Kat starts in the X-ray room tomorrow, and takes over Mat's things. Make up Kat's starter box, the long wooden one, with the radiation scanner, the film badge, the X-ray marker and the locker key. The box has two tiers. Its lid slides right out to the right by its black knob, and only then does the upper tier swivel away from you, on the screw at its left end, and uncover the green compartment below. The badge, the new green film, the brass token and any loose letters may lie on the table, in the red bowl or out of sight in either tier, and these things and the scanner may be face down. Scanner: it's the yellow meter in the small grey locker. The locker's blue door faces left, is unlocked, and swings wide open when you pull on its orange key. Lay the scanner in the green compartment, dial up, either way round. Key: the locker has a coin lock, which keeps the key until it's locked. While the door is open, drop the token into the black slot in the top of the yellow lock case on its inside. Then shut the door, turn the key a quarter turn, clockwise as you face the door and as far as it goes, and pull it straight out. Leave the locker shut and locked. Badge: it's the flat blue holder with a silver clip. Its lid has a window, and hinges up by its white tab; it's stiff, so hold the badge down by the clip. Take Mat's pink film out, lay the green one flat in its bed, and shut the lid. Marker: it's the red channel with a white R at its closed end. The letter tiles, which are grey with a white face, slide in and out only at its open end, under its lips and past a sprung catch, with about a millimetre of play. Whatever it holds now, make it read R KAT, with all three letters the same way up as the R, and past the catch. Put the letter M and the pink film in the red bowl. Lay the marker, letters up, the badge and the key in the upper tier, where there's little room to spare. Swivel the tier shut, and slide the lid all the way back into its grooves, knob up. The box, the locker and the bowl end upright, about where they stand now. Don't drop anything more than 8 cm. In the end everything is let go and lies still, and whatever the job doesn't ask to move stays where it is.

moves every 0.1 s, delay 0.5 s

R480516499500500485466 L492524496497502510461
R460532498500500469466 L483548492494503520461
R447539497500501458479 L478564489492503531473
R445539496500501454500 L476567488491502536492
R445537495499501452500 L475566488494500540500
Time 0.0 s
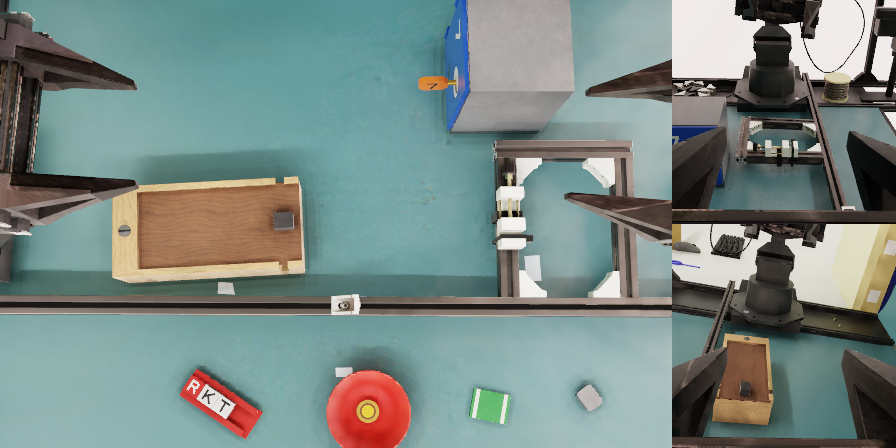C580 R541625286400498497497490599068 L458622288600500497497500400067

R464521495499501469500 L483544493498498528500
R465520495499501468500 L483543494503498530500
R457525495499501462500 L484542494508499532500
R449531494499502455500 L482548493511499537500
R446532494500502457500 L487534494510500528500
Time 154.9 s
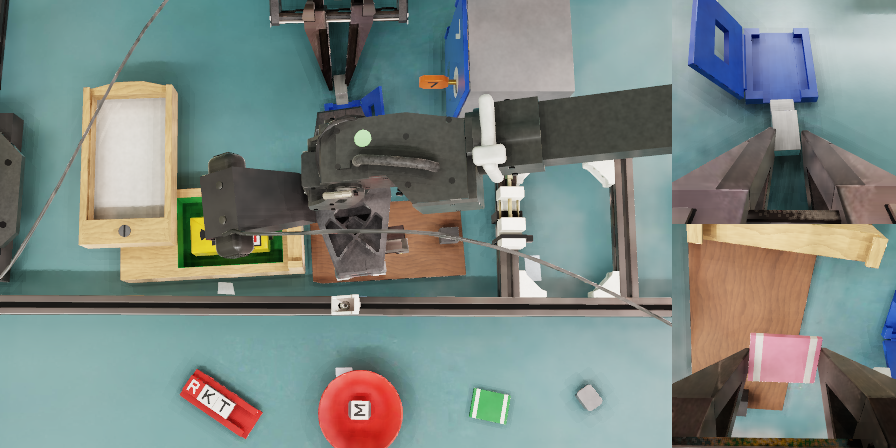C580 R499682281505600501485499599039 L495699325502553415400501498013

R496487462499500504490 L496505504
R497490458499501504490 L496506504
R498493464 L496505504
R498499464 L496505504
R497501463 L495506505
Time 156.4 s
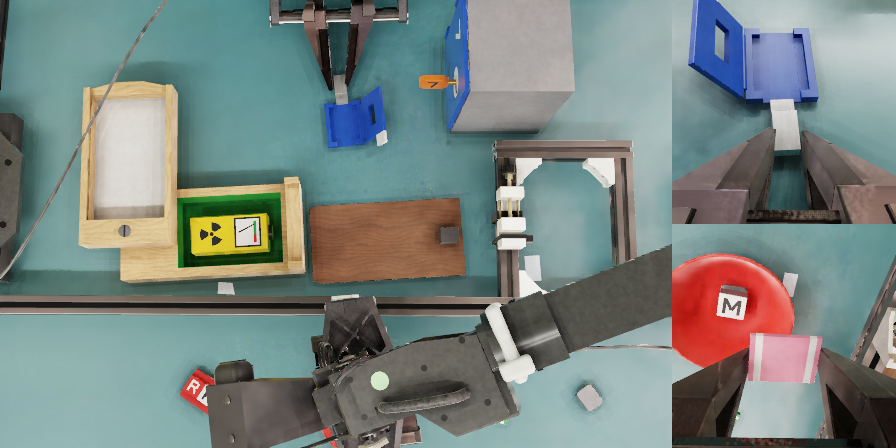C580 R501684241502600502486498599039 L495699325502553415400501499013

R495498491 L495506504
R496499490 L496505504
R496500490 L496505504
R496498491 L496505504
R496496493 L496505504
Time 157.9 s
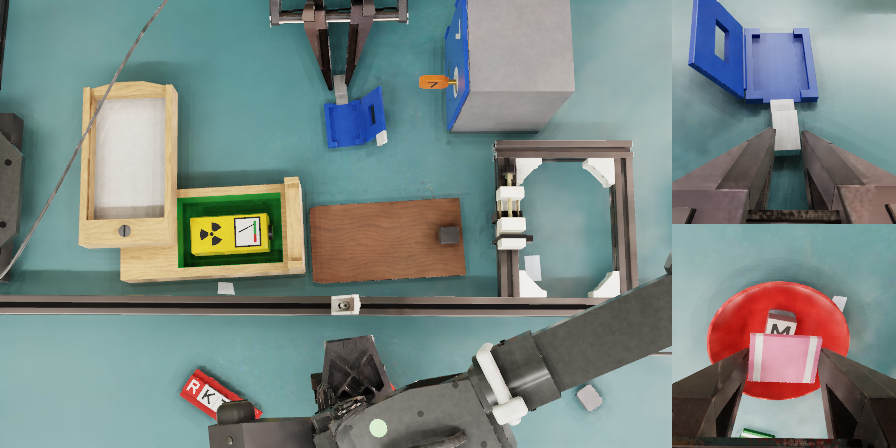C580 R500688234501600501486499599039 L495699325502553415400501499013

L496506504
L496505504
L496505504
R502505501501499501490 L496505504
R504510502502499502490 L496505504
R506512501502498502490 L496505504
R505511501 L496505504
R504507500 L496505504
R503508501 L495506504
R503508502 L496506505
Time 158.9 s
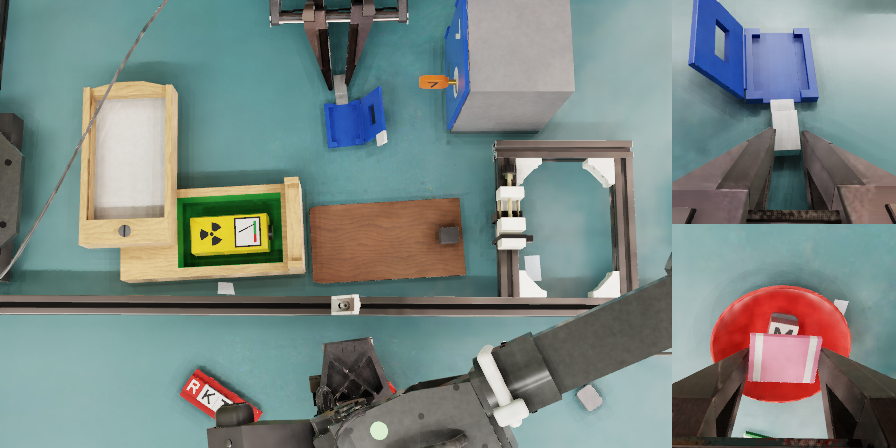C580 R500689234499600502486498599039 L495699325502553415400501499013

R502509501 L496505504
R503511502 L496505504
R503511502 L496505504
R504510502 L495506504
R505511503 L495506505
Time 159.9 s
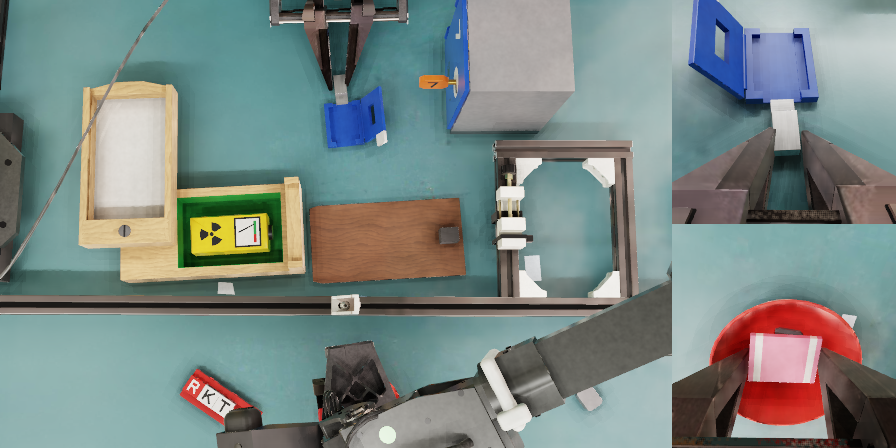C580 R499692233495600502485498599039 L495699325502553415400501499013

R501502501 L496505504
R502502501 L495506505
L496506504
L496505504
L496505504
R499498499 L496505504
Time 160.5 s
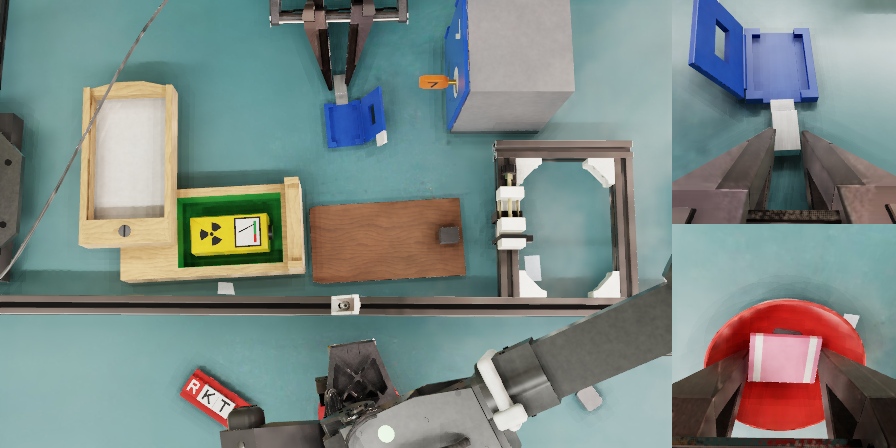C580 R501695234497600503485497599039 L495699325502553415400501499013

L496506504
L496505504
L496505504
L496505504
L496505504
L496505504
R500499500500500501514 L496505504
R500500500500500500508 L496505504
R500500500500500500506 L496505504
L496505504
L496505504
L496505505
L496505504
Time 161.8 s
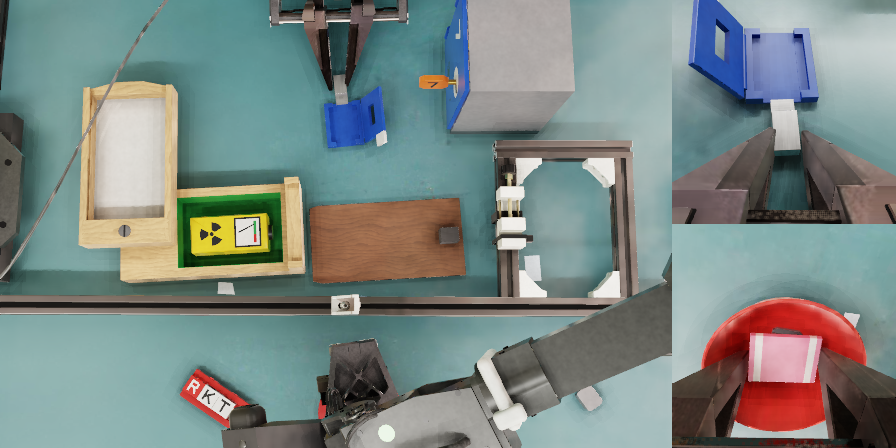C580 R501695234497600503485497599047 L495699325502553415400501499013

L496505504
L496506504
L496505504
L496505504
L496505504
L496505504
L496505504
L496505504
L496506504
L496505504
L496505504
L496505504
L496505504
L496505504
R498486500 L496505504
R496473500 L496505504
R505470500499492501500 L496505504
R515471501499484501500 L496505504
R533482502499467501500 L496505504
R545494500499453500500 L496506504
R552501498499446499500 L496505504
R552504500499446499500 L496505504
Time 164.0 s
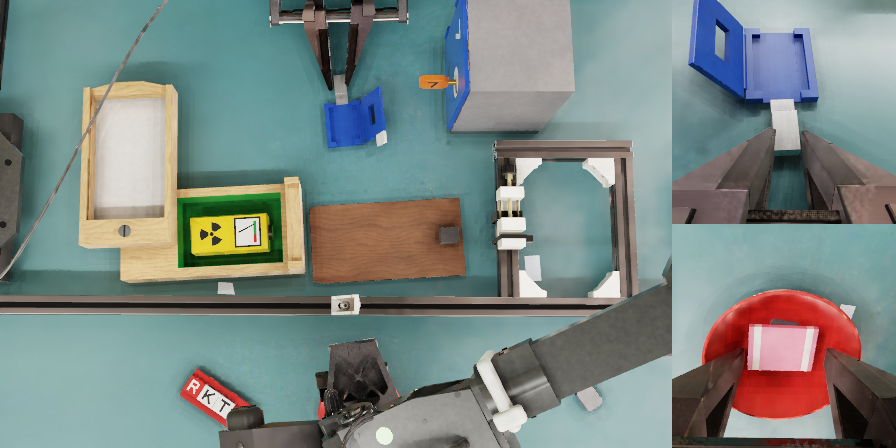C580 R501691234499600504482496598047 L494699325502553415400501499013

R551505500499450499508 L496505504
R550505501499453499508 L496505504
R539504501499467499505 L495505505
R530504501499479499500 L496505504
R516503501500491499500 L496505504
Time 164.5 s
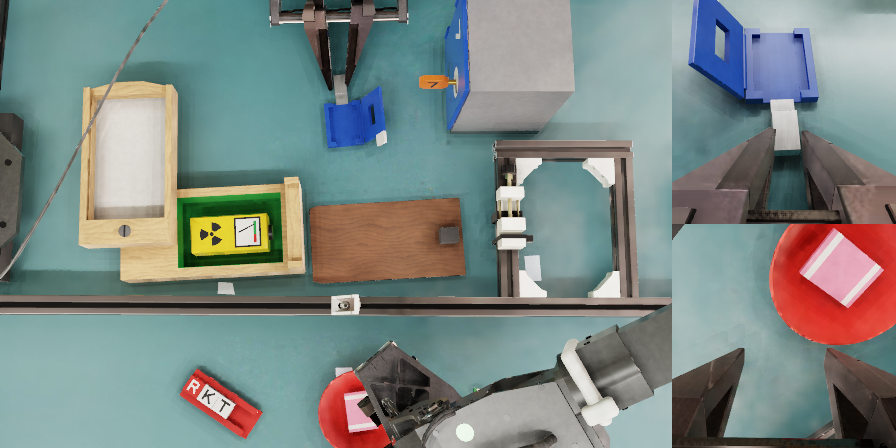C580 R519688235499600502423498563047 L494699325502553415400501499013

R508502501500497499500 L496505504
R504501501 L496505504
R503501501 L496505504
R504502501 L496505504
R503501501 L496505504
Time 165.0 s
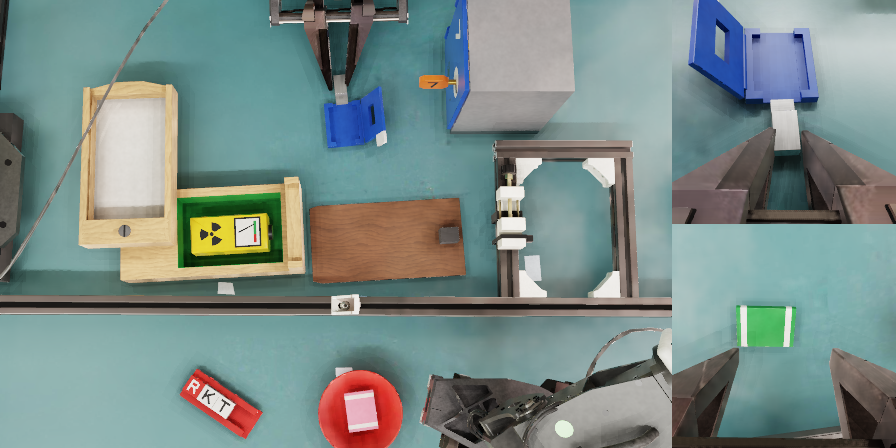C580 R534690235499600501402499521053 L494699325502553415400501499013

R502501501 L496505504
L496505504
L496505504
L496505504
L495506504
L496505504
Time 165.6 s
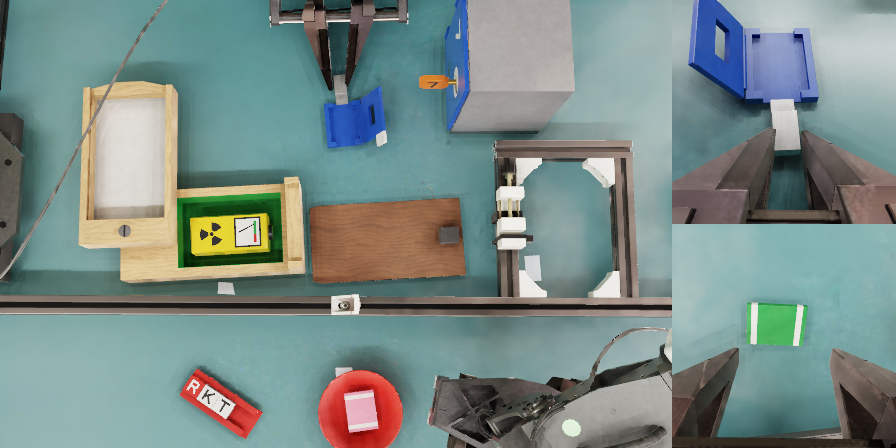C580 R535690235500600501402499520053 L494699325502553415400501499013

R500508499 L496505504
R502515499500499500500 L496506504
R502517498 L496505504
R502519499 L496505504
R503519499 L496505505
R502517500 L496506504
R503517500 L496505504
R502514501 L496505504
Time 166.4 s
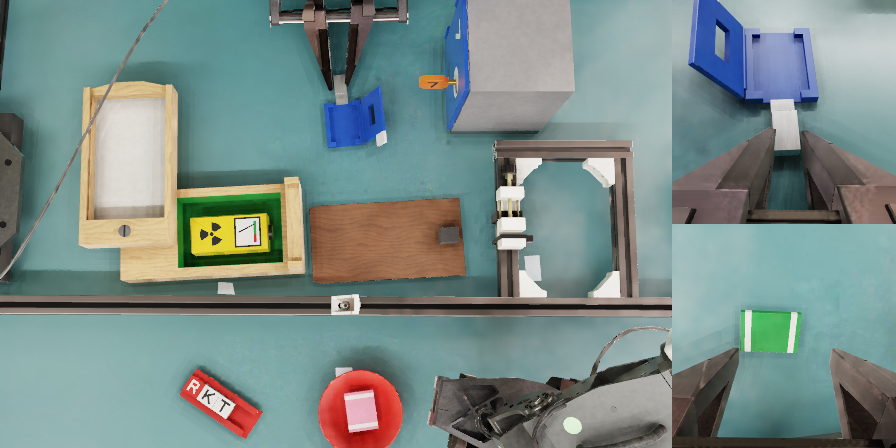C580 R535692235498600500402498520053 L494699325502553415400501499013

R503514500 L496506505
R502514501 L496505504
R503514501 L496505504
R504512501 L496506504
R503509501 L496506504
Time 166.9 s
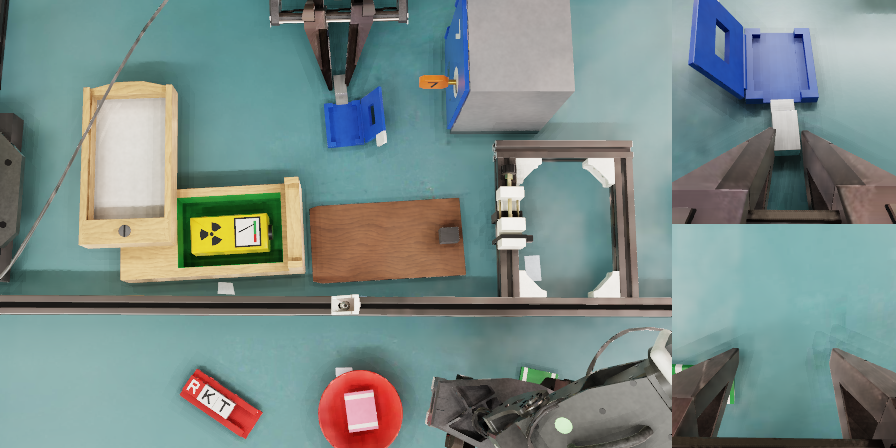C580 R534696234498600499402498519053 L494699325502553415400501499013

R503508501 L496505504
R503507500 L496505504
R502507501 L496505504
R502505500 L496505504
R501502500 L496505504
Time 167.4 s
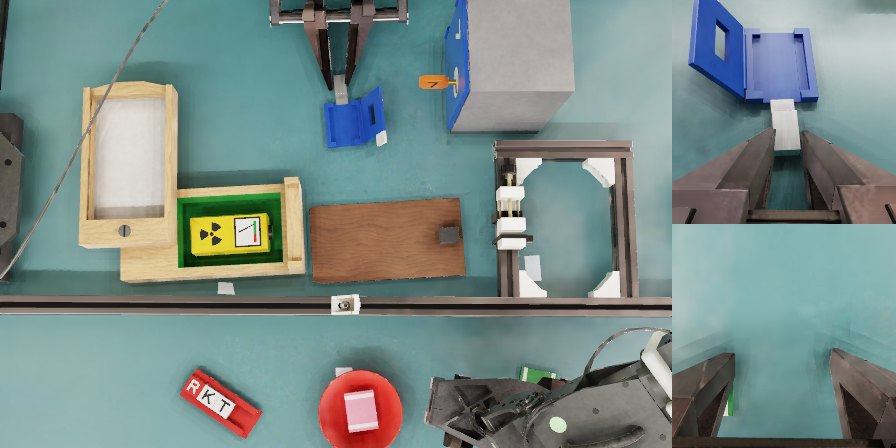C580 R534698234498600499402498519053 L494699325502553415400501499013

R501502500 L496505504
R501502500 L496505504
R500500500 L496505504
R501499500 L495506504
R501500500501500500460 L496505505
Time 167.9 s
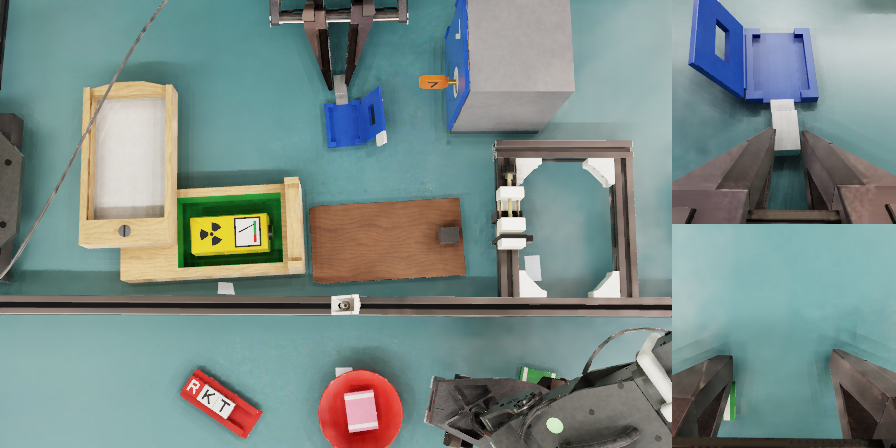C580 R535700235499600500402499519053 L494699325502553415400501499013

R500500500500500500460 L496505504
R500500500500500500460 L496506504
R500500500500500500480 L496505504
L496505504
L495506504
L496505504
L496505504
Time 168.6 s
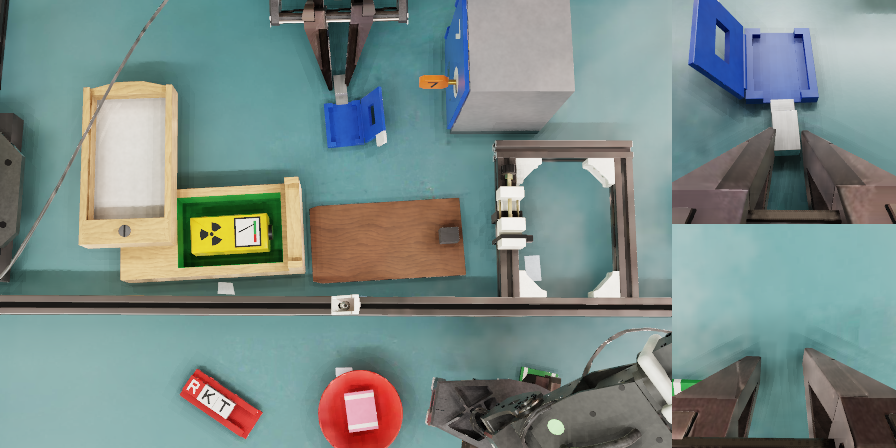C580 R535700234499600500402499519004 L494699325502553415400501499013

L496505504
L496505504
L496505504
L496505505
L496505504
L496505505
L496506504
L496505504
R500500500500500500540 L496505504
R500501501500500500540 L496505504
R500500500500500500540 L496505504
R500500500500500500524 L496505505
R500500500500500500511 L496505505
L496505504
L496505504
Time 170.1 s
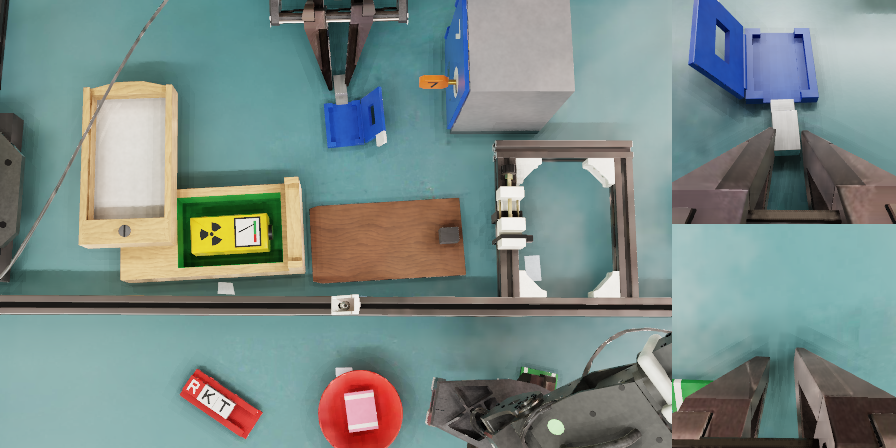C580 R535700234499600500402499519020 L494699325502553415400501499013

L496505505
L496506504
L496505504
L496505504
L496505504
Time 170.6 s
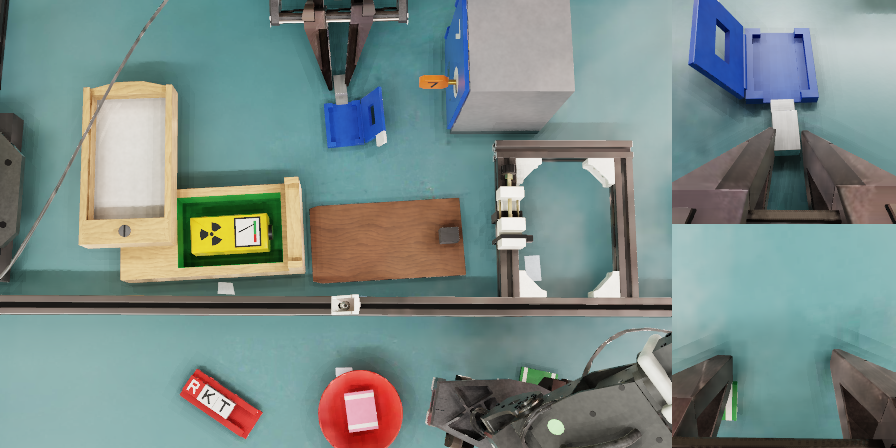C580 R535700234499600500402499519054 L494699325502553415400501499013

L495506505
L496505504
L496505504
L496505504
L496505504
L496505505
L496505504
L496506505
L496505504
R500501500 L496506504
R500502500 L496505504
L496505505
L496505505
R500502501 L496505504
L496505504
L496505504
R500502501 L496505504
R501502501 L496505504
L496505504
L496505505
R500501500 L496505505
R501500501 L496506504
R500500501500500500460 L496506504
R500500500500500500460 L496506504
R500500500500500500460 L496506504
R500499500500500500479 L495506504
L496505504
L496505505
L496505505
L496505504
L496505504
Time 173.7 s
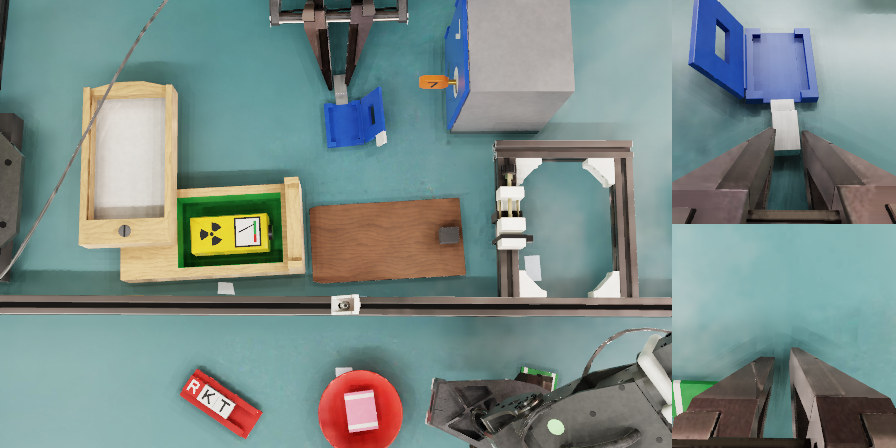C580 R535700234499600500402499519000 L494699325502553415400501499013

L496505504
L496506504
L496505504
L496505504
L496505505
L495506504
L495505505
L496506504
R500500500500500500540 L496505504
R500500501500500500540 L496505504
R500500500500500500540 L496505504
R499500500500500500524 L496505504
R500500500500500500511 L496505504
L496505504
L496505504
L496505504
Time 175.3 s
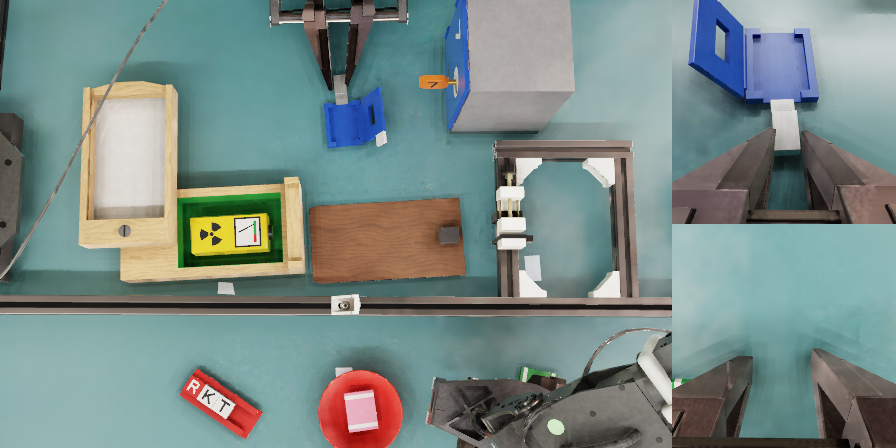C580 R535700234499600500402499519044 L494699325502553415400501499013

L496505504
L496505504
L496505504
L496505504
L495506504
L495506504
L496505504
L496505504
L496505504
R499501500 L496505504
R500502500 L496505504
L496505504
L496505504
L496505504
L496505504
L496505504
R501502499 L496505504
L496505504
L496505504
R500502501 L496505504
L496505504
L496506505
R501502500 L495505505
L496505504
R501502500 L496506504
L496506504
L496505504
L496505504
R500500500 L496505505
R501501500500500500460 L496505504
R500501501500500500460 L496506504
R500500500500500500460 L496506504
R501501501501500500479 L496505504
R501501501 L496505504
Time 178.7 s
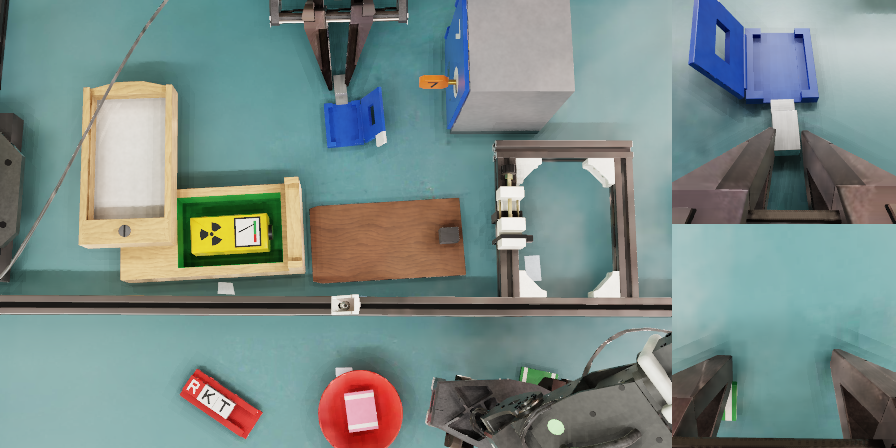C580 R535700234499600500402499519054 L494699325502553415400501499013

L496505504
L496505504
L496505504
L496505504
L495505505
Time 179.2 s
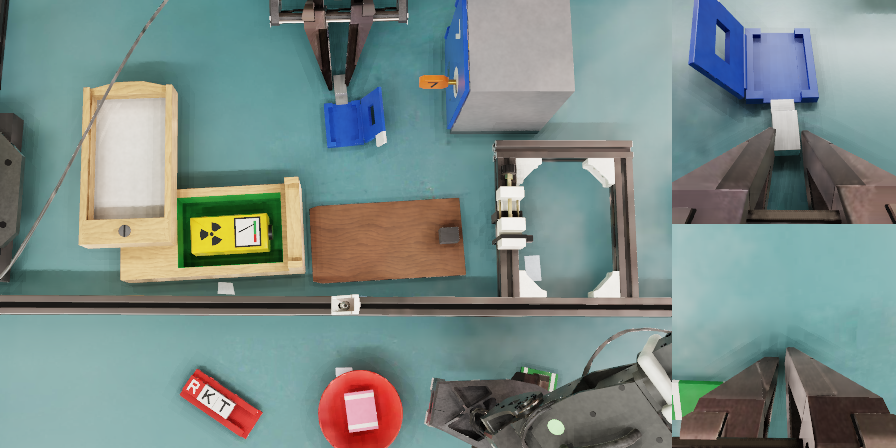C580 R535700234499600500402498518000 L494699325502553415400501499013

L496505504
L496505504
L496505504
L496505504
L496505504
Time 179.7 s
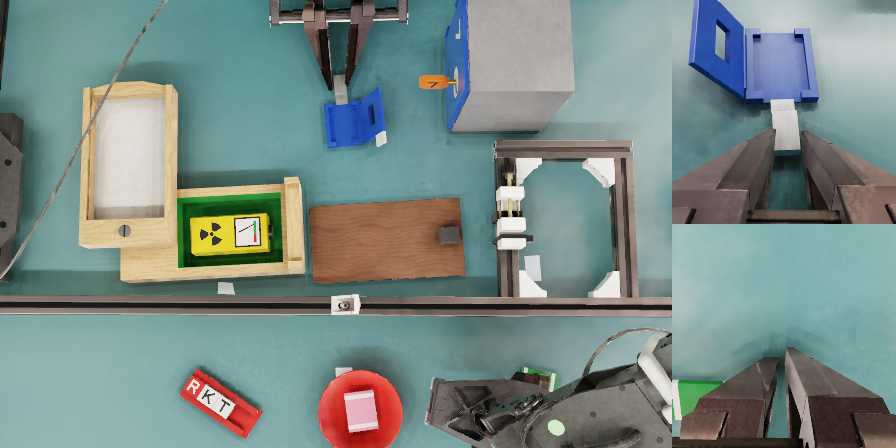C580 R535700234498600501402498519000 L494699325502553415400501499013

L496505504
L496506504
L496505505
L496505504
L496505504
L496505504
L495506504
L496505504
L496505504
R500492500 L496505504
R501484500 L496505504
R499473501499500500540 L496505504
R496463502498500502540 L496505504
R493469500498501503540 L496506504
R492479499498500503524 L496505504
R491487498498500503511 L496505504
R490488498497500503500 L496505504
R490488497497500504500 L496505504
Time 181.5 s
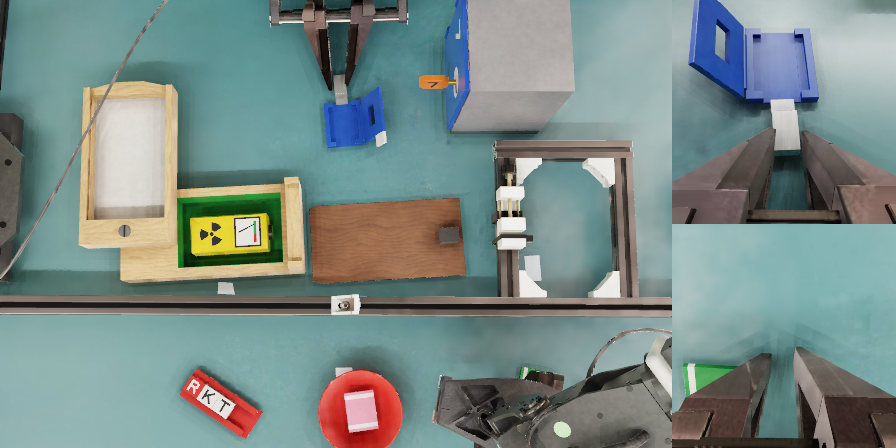C580 R538696236502600503402502519030 L494699325502553415400501499013

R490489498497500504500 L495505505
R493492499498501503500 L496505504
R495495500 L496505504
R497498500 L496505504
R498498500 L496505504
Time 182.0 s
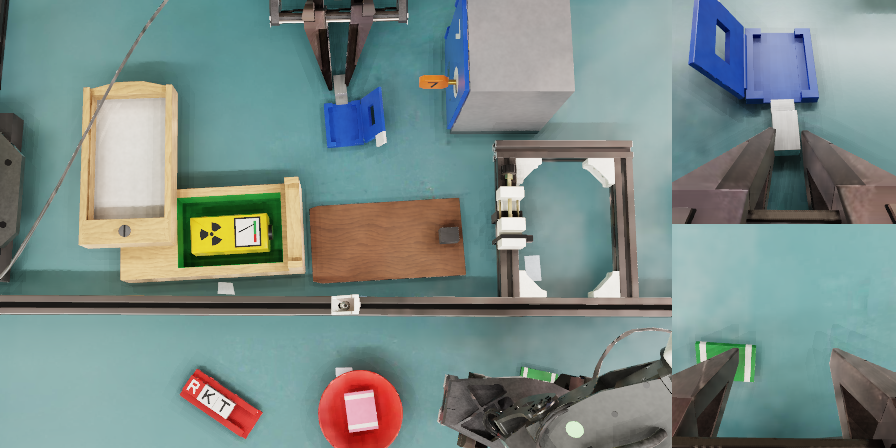C580 R538692235502600502402501518054 L494699325502553415400501499013

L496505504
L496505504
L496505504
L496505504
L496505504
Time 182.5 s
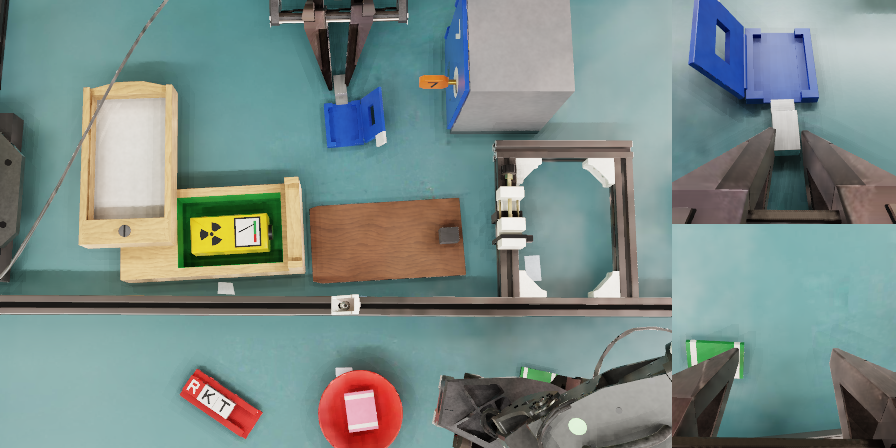C580 R536690235499600501402499519054 L494699325502553415400501499013

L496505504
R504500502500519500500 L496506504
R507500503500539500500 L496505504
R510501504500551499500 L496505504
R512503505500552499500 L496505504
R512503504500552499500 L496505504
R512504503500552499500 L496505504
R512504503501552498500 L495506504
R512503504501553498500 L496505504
